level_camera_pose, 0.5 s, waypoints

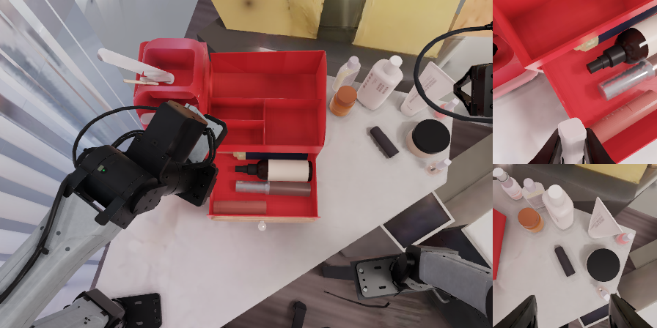R 345 477 262, -5 87 50, 99 -2 12, 49. L -75 603 162, 30 91 28, 87 -14 -48, 16. Camera 798, 0 96 28, 100 0 0
R586619316495587550599498512049 L481651291530591528587486452016

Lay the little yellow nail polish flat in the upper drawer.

R586619316495587550599498512048 L486651297500597526599504485010
